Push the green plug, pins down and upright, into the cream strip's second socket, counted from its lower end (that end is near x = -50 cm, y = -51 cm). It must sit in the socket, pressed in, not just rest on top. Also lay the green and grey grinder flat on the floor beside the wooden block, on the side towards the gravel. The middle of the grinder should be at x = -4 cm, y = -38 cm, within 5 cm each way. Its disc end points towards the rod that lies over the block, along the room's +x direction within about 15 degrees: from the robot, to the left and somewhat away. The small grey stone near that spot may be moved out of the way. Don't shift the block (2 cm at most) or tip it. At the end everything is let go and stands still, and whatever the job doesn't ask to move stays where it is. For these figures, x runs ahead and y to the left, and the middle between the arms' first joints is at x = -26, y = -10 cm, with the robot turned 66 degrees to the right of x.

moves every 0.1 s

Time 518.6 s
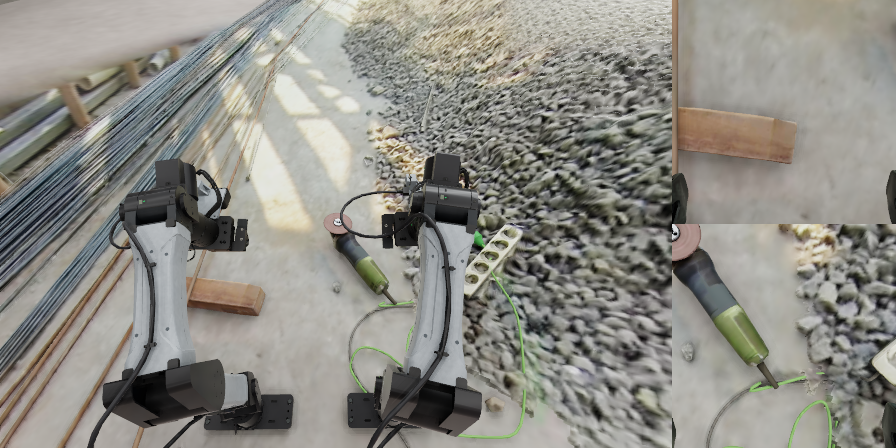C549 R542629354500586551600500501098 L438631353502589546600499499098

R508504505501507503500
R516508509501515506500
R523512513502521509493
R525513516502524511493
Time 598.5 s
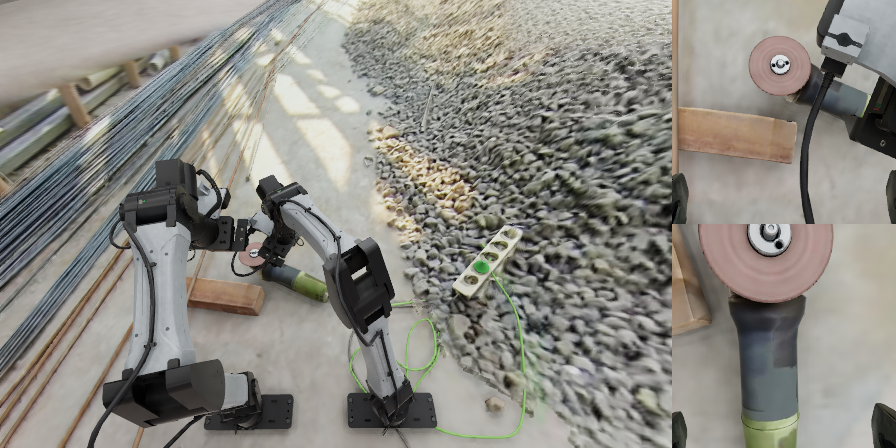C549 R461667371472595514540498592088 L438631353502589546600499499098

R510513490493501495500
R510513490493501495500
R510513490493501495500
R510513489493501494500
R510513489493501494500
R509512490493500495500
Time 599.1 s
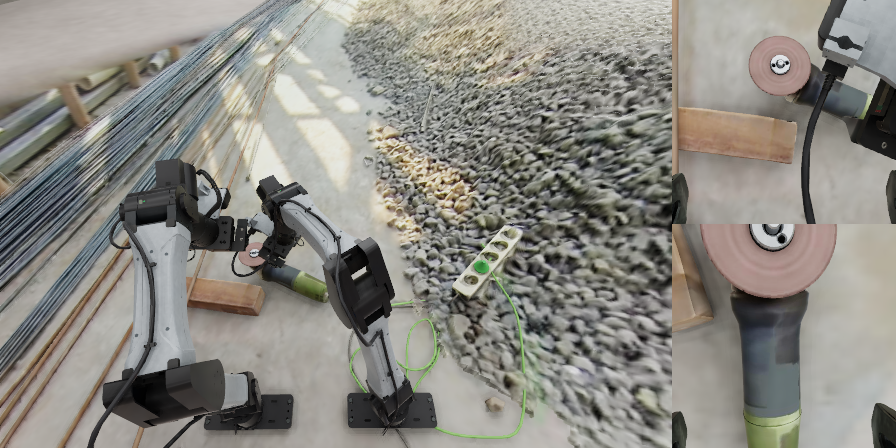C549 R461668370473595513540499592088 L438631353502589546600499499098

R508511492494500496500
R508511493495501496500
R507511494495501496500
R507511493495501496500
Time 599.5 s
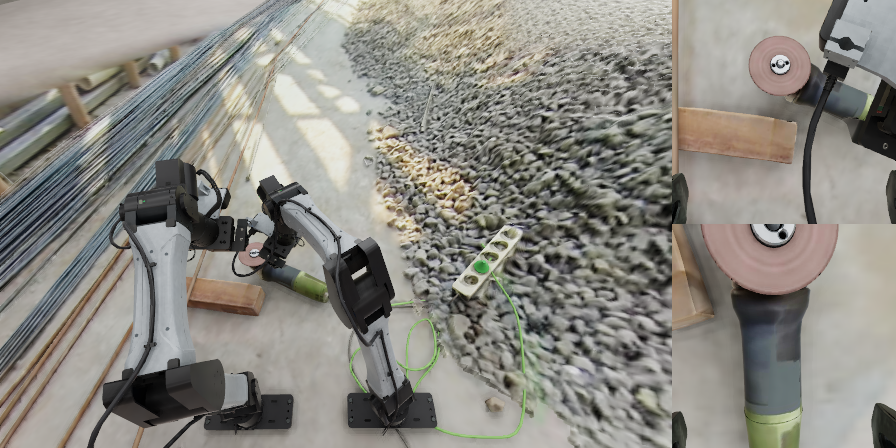C549 R462668370473596513540499592088 L438631353502589546600499499098

R507511493495500496500
R507511493495500496500
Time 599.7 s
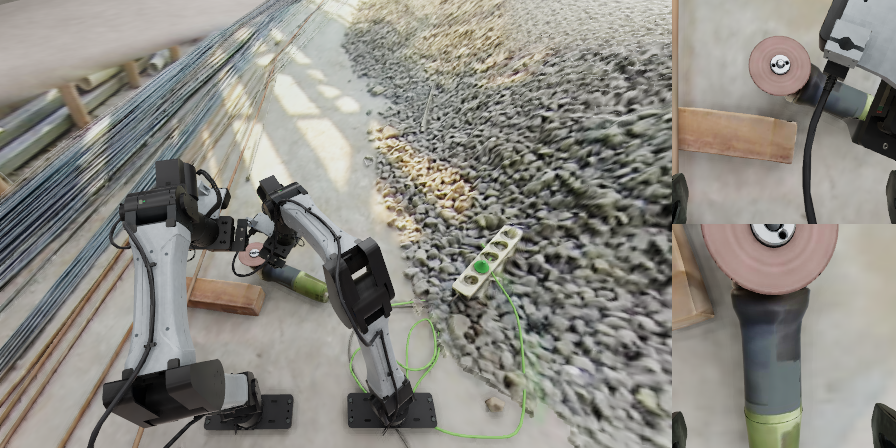C549 R462668370473596513540499592088 L438631353502589546600499499098

done
